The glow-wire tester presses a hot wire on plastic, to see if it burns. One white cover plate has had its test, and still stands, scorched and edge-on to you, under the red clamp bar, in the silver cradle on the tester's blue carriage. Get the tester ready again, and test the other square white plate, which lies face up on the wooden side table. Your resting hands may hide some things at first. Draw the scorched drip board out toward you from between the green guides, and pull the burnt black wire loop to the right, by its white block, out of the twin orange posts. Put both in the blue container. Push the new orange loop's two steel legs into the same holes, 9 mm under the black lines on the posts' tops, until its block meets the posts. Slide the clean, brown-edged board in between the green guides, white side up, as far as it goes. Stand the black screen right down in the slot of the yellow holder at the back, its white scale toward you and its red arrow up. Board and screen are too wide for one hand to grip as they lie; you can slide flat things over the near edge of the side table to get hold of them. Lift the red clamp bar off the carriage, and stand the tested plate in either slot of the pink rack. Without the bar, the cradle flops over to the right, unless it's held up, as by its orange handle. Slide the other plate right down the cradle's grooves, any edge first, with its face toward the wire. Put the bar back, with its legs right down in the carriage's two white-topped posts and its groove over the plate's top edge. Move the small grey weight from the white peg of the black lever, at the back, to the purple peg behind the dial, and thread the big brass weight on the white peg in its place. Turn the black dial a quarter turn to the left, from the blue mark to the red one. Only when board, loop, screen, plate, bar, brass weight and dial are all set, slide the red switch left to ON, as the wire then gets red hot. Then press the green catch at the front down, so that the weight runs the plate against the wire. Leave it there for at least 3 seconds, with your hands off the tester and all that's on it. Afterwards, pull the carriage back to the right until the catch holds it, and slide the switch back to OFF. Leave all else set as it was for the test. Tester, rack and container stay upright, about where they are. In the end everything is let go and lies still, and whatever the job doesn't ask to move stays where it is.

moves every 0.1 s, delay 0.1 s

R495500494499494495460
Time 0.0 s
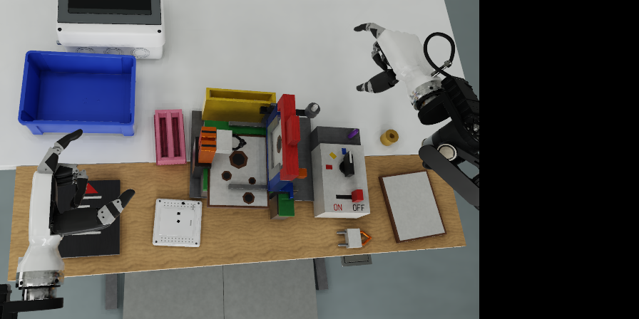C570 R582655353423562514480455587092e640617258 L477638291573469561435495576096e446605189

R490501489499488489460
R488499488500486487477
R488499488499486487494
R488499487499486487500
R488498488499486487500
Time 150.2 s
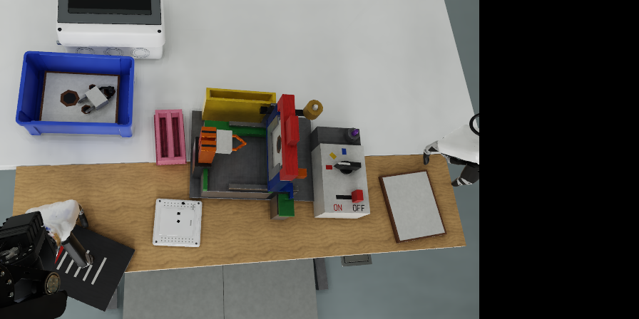C570 R635682308472579445434526571059e665583252 L466687271554582483471537588060e437574241

L499482500500497498500
L493485488499493495500
L488489478499489492500
L483492469497487491500
L482492467496485490500
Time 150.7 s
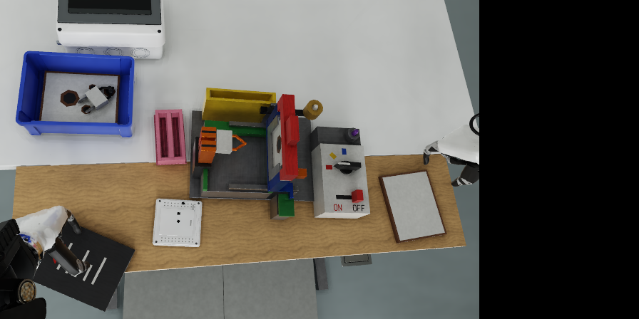C570 R635682308472579445434526571059e665583252 L464680265564576488465542584060e434568234

L480494467496484490500
L479496466495485490500
L479499469494485490500
L480502472494485489500
L484506476493486489500
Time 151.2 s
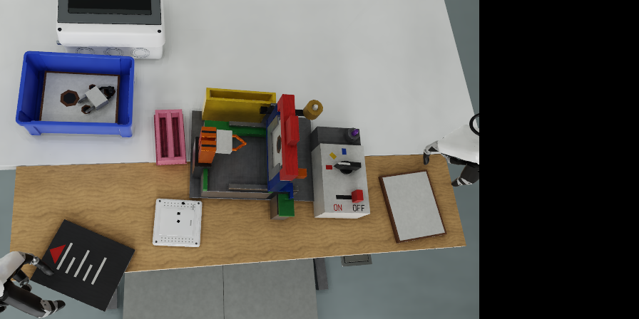C570 R635682308472579445434526571059e665583252 L456678250580561502455557569060e431563223

L487509479493486489500
L492511485494487489500
L495513487494487489500
L499514492495486488500
L500514494495486488500
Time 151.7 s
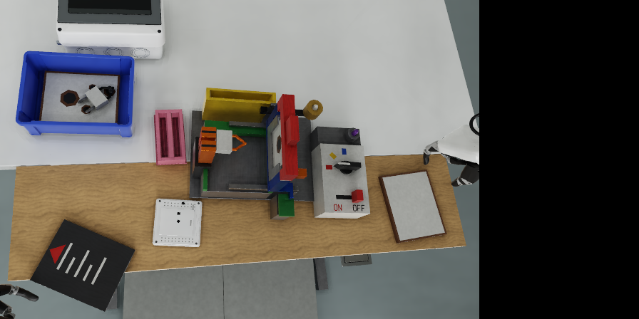C570 R635682308472579445434526571059e665583252 L450682242588544519453573550060e431569224

L502514496496487489500
L504513498497486489500
L505513499496485488500e502524494
L505512498496485489500e502523492
L504512492495485490500
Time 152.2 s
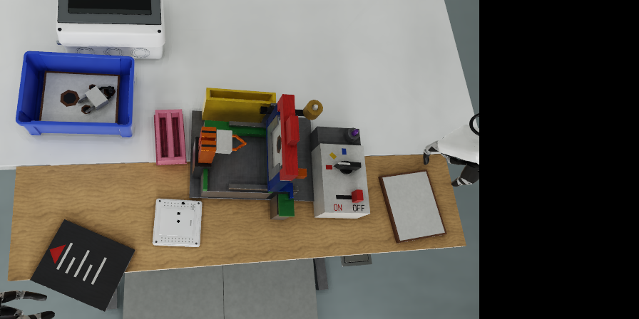C570 R635682308472579445434526571059e665583252 L451688243588526541459585534060e432580224

L507510498496485489500
L507508501496485489500
L507508500495486489500
L508506500495486489500
L508505501496485489500
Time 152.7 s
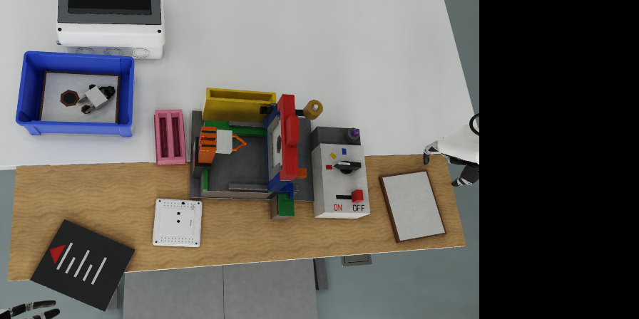C570 R635682308472579445434526571059e665583252 L454692243577514562470594516060e433589222

L505503500497492494500
L505503499497492494500
L505501502498488491500
L505501499498492493500
L504501499498491493500
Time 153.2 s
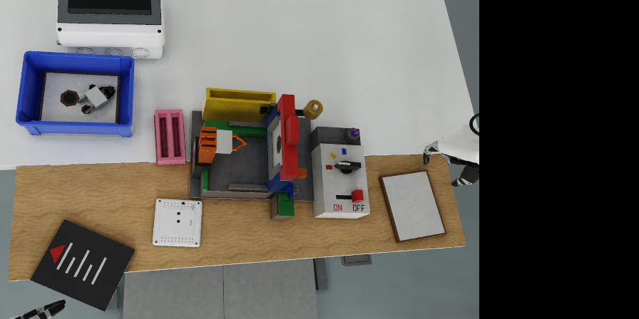C570 R635682308472579445434526571059e665583252 L456693243565507576482598506060e435594220

L504500502498487490500e503509487
L505500499497486488500e504511484
L503500493497485488500
L502501495499491493500
L502502497
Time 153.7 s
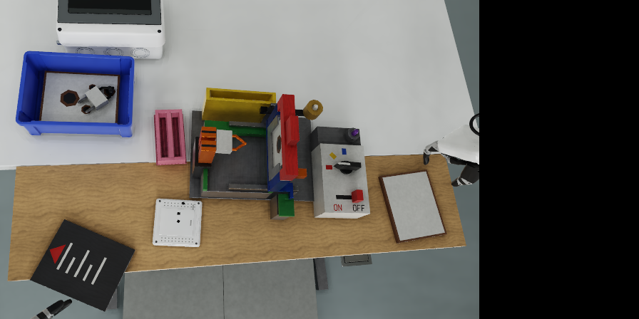C570 R635682308472579445434526571059e665583252 L457692244547500588499600501060e436598215

hold
hold
hold
L505500509500500500472
L508500515500500500472
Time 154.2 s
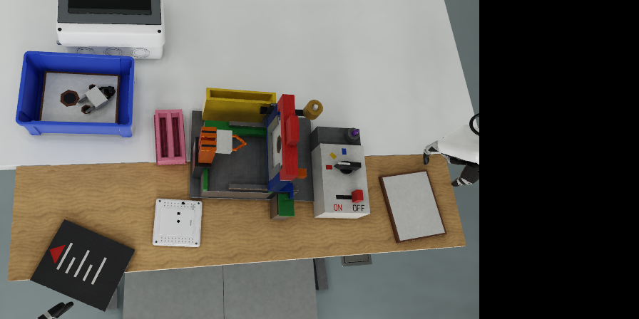C570 R635682308472579445434526571059e665583252 L458693244546500589500600500054e437599215

L506498515501500500489
L504498512
L504499511
L504499511
L502499508e498497496
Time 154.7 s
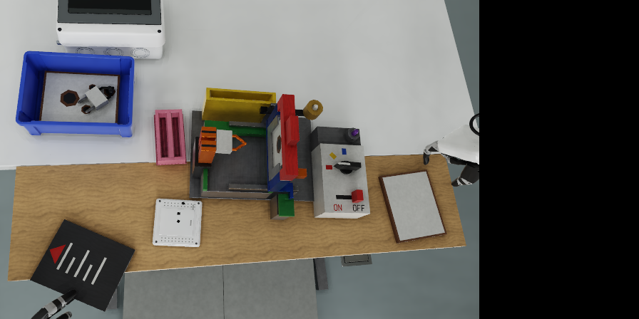C570 R635682308472579445434526571059e665583252 L461693249546500589500600500035e436598217

L502499506e498498494
L501501499
L502500502
L502500505
L502499507
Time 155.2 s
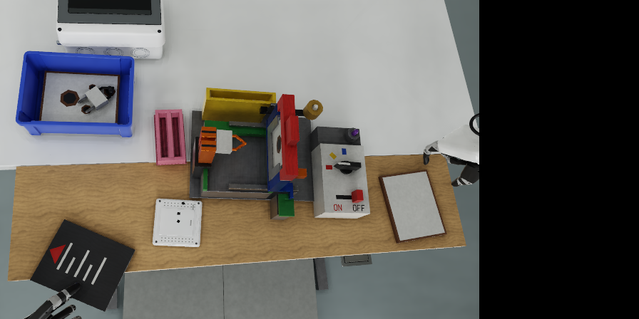C570 R635682308472579445434526571059e665583252 L462693252546500589500600500035e436598216

L501499505
L500499503
hold
hold
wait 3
L500500500500499500466
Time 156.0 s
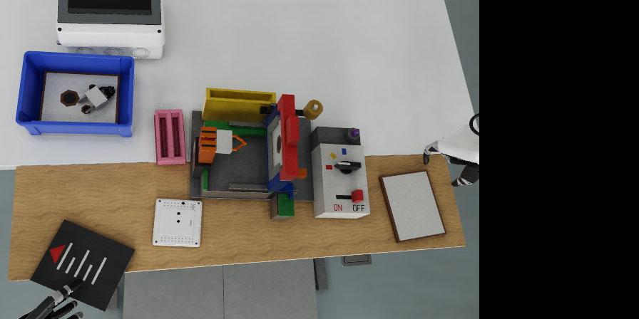C570 R635682308472579445434526571059e665583252 L463693253546500589500600501035e436598217

L500500500500499500466
L500500500500500500495
L500500500500500500495
L500500500500500500495
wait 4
L500489500
L500479500
L494474496503506502495
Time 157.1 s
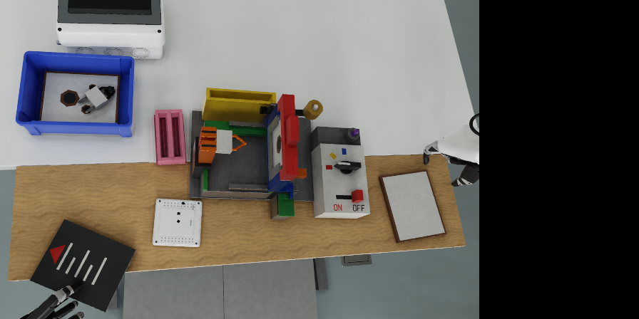C570 R635682308472579445434526571059e665583252 L463690253546500589500600500009e435595217

L489473492507512504495
L487475497510514505495
L489476502511514505495
L492477513512513504495
L495478520513513504495
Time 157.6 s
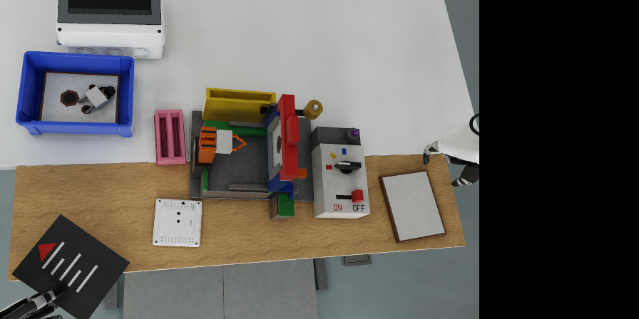C570 R635682308472579445434526571059e665583252 L460678252562491578496599514009e432587216

L498481528514511504495
L501483531514510504495
L502489522509507502495e500501500
L504489523509506502495e501502501
L505491522509507503495
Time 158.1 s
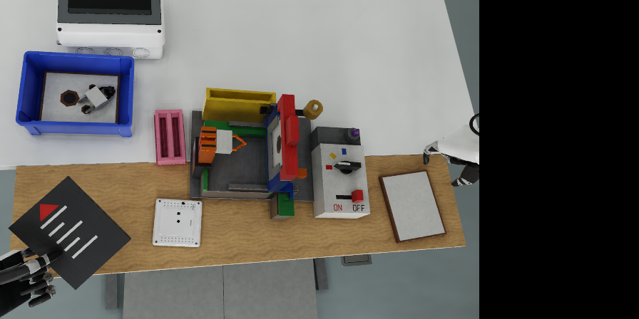C570 R635682308472579445434526571059e665583252 L460668265577479560495592538009e432585219

L505489527510505502495
L506488528511505502495
L508488530511506503495
L508488530510505503495
L509486529511505503495
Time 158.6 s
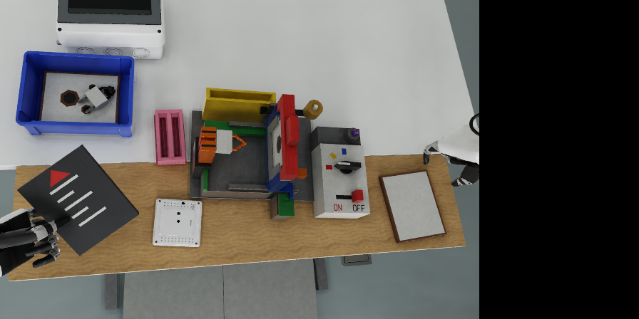C570 R635682308472579445434526571059e665583252 L462662278584474548495584555009e432586222

L510485531512505503495
L509486529510504503495
L511486528510504503495
L513485529511505503495
L513485528510504503495
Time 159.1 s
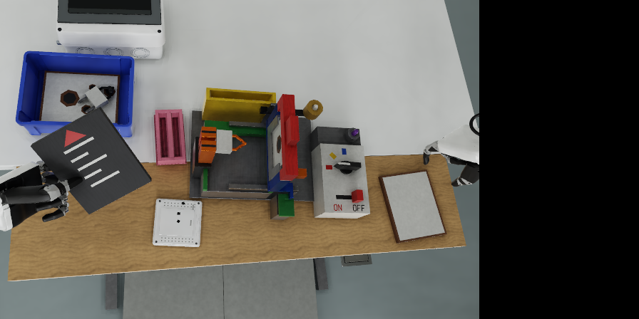C570 R635682308472579445434526571060e665583252 L467655293589471536495571570009e433587227

L514485527510504503495
L516484528511505503495
L515485526510504503495
L518486525510504504495
L521485526511504505495
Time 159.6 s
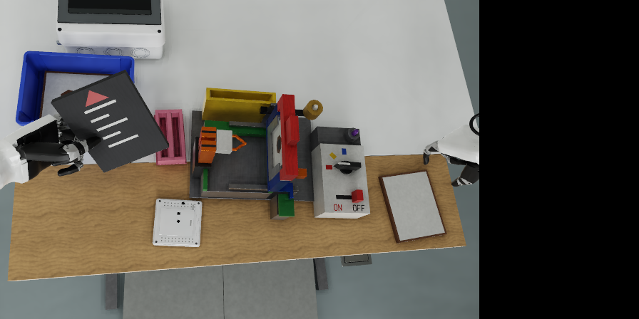C570 R635682308472579445434526571060e665583252 L473648306593472525496557582009e435588233

L521485524510504503495
L523488522510505504495e506507509
L526490524511505506495e507508510
L524493519508504505495
L528494518508504505495
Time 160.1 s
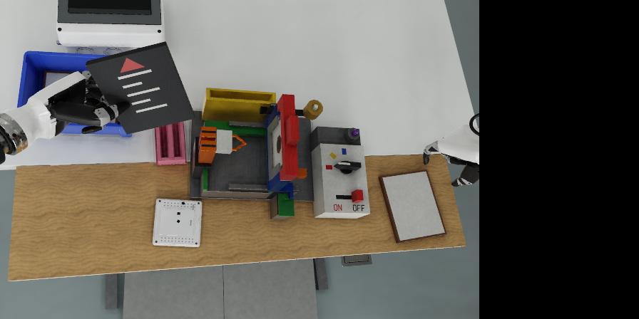C570 R635682308472579445434526571060e665583252 L483642318597478513497541591009e438590238

L531495519510504507495
L530496516509504506495
L531498515508504506495
L534502515509504507495
L533502512508504506495
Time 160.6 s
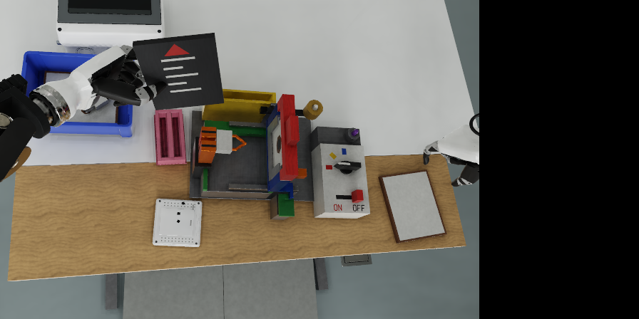C570 R635682308472579445434526571060e665583252 L497641327599489505498526597009e442591244

L534503510508503507495
L535504510509503508495
L534503508507503506495
L529504507506502505495
L524504505506502505495
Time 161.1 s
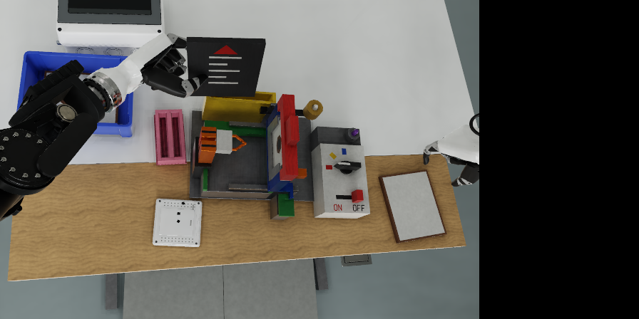C570 R635682308472579445434526571060e665583252 L512643332600502501499511599009e448594250

L521503504505502504495
L517502503504501503495
L514502502503501502495
L510501501
L506503501
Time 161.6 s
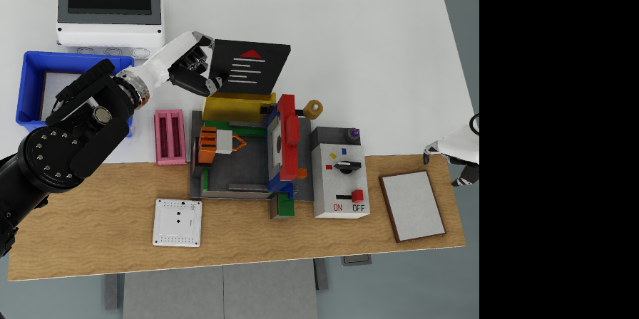C570 R635682308472579445434526571060e665583252 L520645334600507500500504600009e451596253

L504505501501500501495
L504506500
L504507499501501501495
L504507500
L504506500
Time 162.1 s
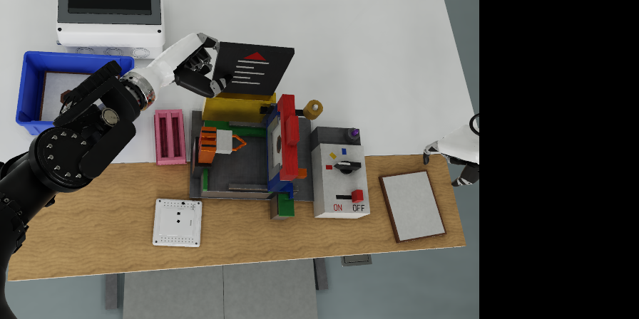C570 R635682308472579445434526571060e665583252 L521647335600508499500502600009e453597254

L503504499
L501502499
hold
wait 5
L501504500501500500495
L500508500
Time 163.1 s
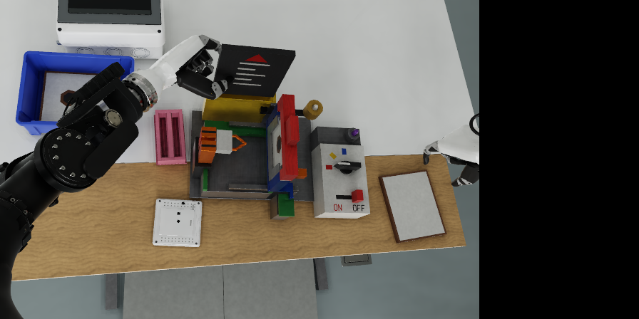C570 R635682308472579445434526571060e665583252 L522648335600509499501502600009e454598254

L500510499501500500495
L500509500
L501506500
L501505499
L501505499
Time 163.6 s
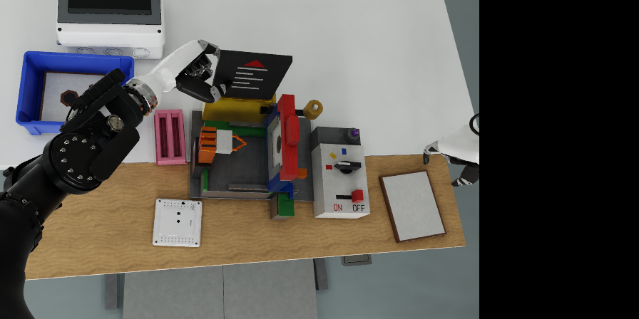C570 R635682308472579445434526571060e665583252 L522652335600509499501500600009e456601254

L500505500
L500504500
L500505500
L500505499
L500503499
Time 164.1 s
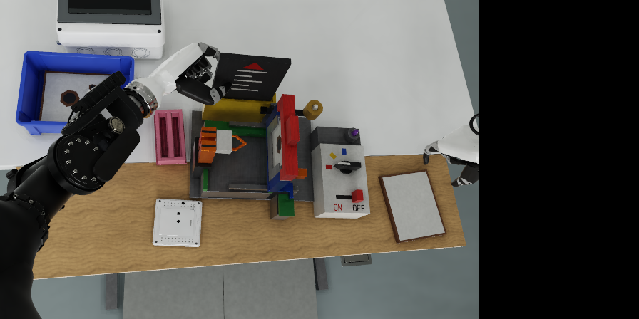C570 R635682308472579445434526571060e665583252 L522654335600509499501500600009e457602255

hold
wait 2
L500505500
L500509500
L500509500
L500507500
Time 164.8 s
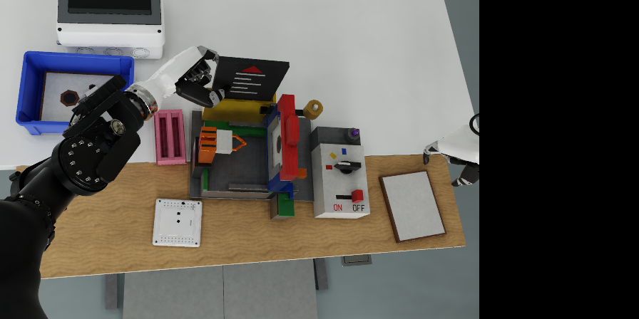C570 R635682308472579445434526571060e665583252 L522656335600509499501500600009e459603255

L501506500
L501505500
L500503500
L500503500
L500504500
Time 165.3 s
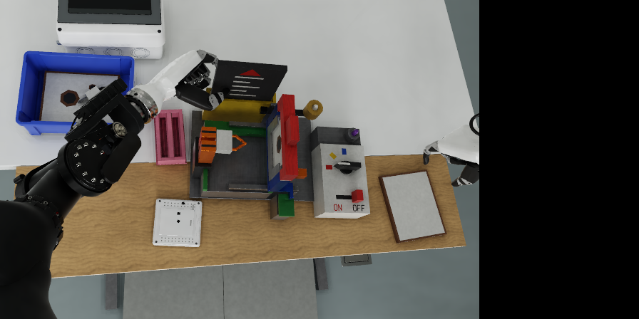C570 R635682308472579445434526571060e665583252 L522659335600509499501500600009e461605255

L500504499
L500502500e501505497
hold
L500502499
L500502499
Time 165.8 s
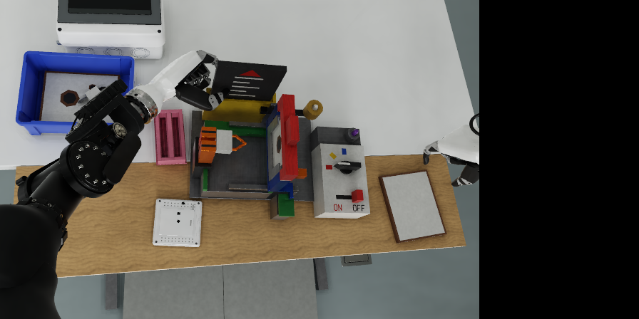C570 R635682308472579445434526571060e665583252 L522659335600509499501500600009e462606254

L500502499
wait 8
L500501499500500500529
L500501499500500500529
L500501499500500500517
L501497501
L501497502
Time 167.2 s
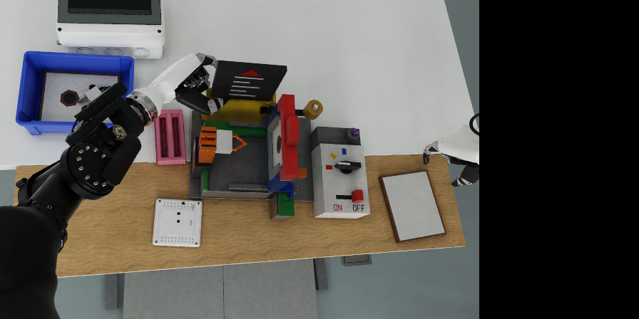C570 R635682308472579445434526571060e665583252 L522660334600509499501501600028e462607254

L500497502
L500498502
hold
hold
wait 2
R499508500 L489498500500500500533
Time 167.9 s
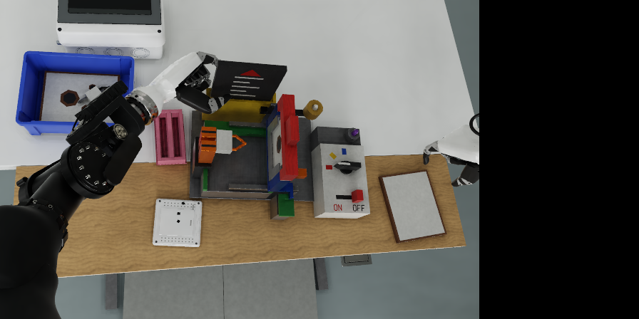C570 R635682308472579445434526571060e665584252 L522660335600509499501500600029e461606254

R498516500 L478496500500500500533
R498518498 L471497500500499501516
R499515497 L471497499501499502500
R501509493 L474505489502502508500
R502505489 L476514480503504514500
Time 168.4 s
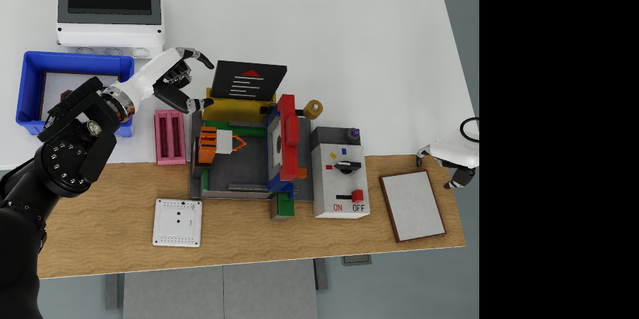C570 R635688307472579445435526571060e663587253 L512658334599511498502499600058e457604252

R506502486 L479515473502506515500
R508501484 L480514470501507515500
R508501484 L483512469500508516500e478487484
R507501484 L485510468499509515500e480486485
R507500483 L487511466497509514500
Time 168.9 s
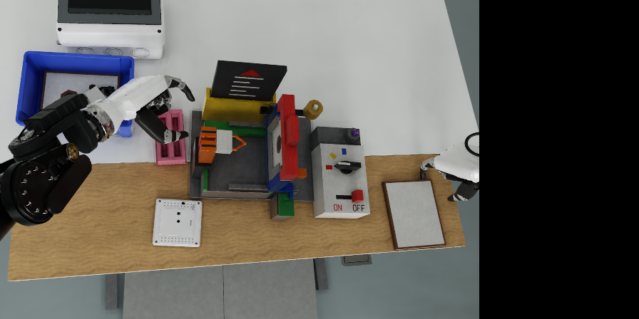C570 R637689300472579445434526571060e666585250 L505665320591538486516498599058e447597247

R507500483 L487510467496509514500
R506501484 L489509469496510513500
R506501484 L489511469495510513500
R504500489 L492507480496506508500
R504500491 L493508481496505507500
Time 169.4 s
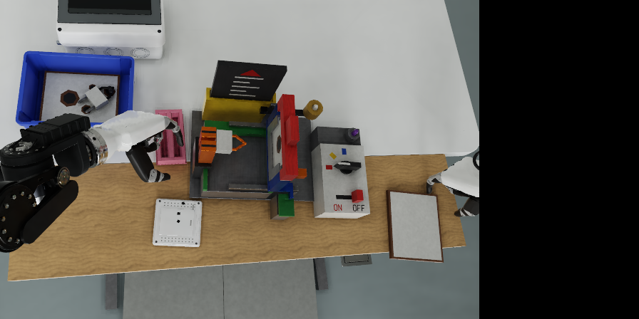C570 R640688293472579445434526571060e668583246 L500671303577555467532511594058e441590244

R503500491 L493514475495506509500
R503501491 L494513476495506508500
R502501495 L494511481496505507500
R501501498 L495510485497504505500
L497509488498504504500
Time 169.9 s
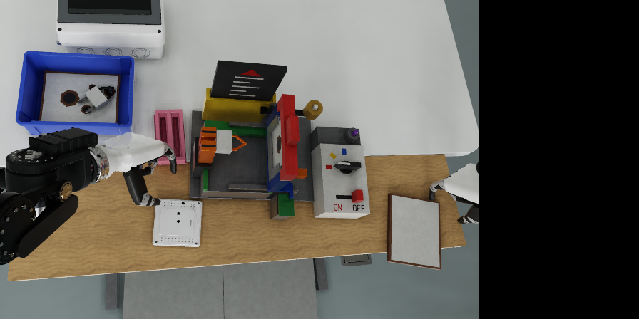C570 R640689290472579445434526571060e669582244 L497677293565562456539522589058e440587243

L497507489498503503500
L499506491498502502500
L498505492499502502500
L498505493499502502500
L498504494
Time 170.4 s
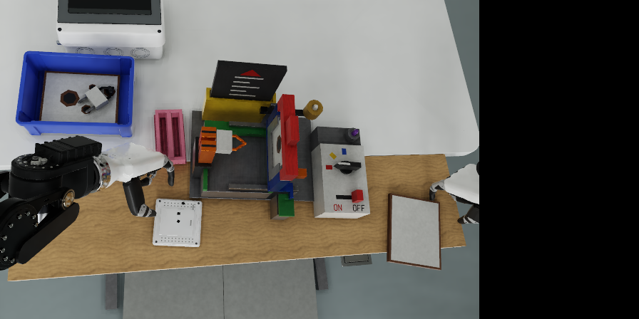C570 R641689290472579445434526571060e669582244 L496680289560564452542526587059e440587243

L498504494498501502500
L498505493498501502500
L499504495
L500502496
L500502497
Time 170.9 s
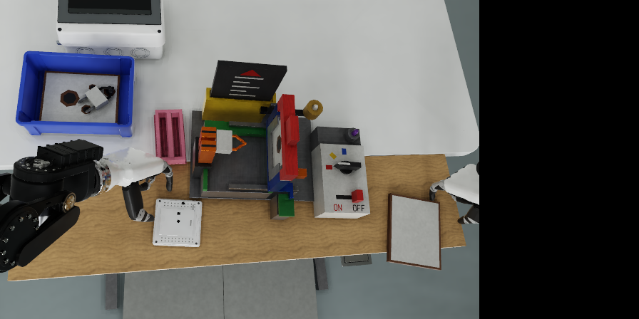C570 R641689290472579445434526571060e669582244 L495681287558564450543528586059e440587243

L499502498
L499502498
L499501498
hold
hold
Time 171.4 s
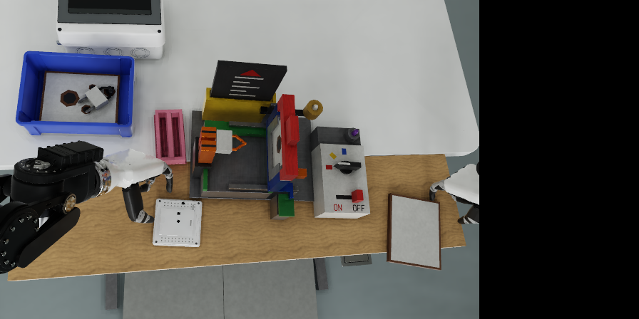C570 R641689290472579445435526571060e669582244 L495682286558564450543528586059e440588243

hold
R500495503 L500508499
R500490507 L500516499500501501500
R500483505499502501500 L501517499
R500480499498505502500 L502513500
R502484489495510504500 L501508497
R503490482493513504500 L501505494
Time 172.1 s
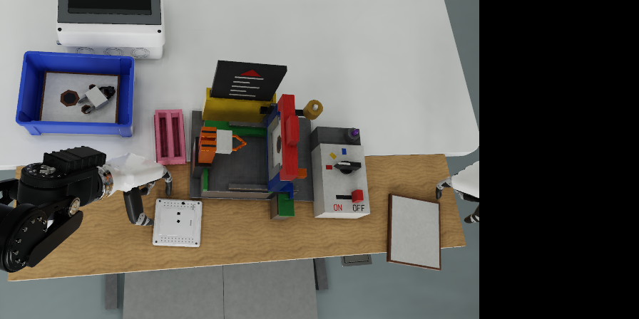C570 R641683289467576444438528573060e670578242 L495688286557565449543529585059e442591244

R504493478491515504500 L499503491
R503494476490515505500 L497501489
R503495477490515505500 L495501486
R502496476490515505500 L494501486
R501498476490515505500 L494501486
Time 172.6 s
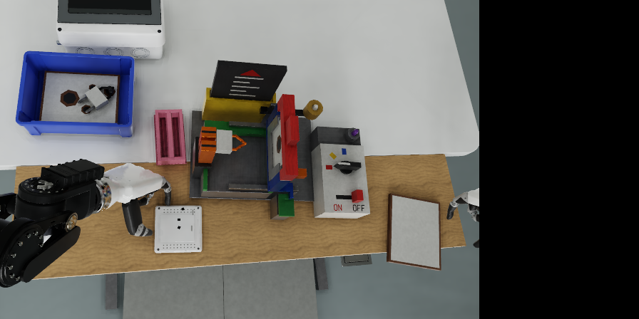C570 R642680278448564443455535582060e672574237 L495689282557565450544528585059e441591242

R502499476490515505500 L495501486
R502500477489515505500 L496500486
R502501477489515505500 L497500486
R502503479489514505500 L497500486
R502503480489514505500 L497501486
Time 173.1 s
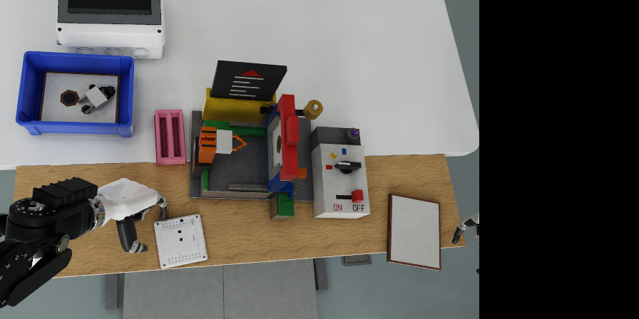C570 R642680265425545451476549584060e673572234 L493689274557565449544528585059e438589238

R501504482489515506500 L498501486
R500505483489515506500 L499500486
R500506485490514505500 L499500488
R499506486490514506500 L499500489
R498507488490515506500 L499500493
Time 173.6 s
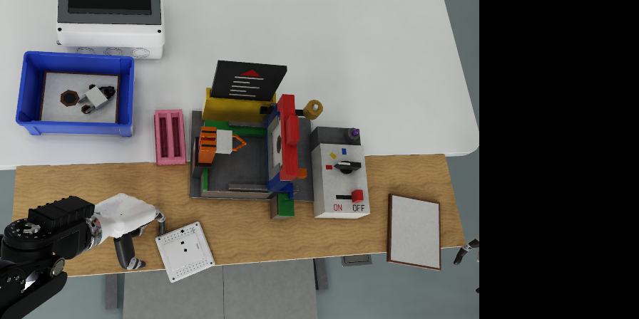C570 R642682257411531465490562578060e673574234 L493689268557565449544528585059e437588236

R498508489490515506500 L499500497
R497508491490515506500
R496508493490515506500
R495508494490515506500
R494508495490515506500
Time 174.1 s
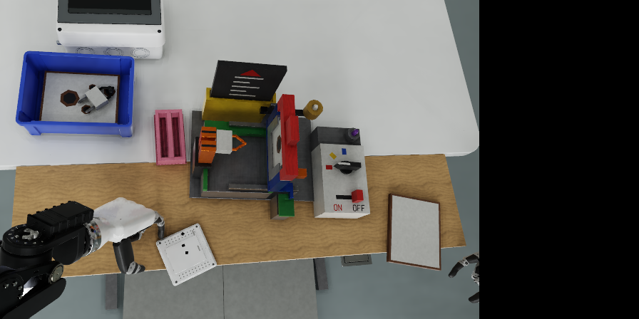C570 R641686252401514490504576565060e672580236 L492689266557565449543529585059e436588235

R493508497491515506500
R492508499491515506500
R491507500490515506500
R490506501491515506500
R490506502491515506500
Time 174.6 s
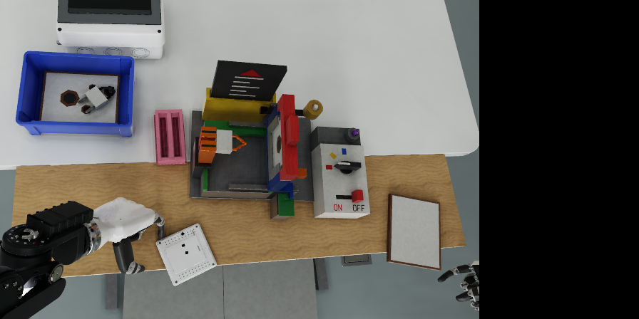C570 R637689252401505515512586550060e671586237 L492689266557565449543529585059e436588235

R490506502491515507500
R489505503491515507500
R489505503491515506500
R490504504491515506500
R491503504491515506500
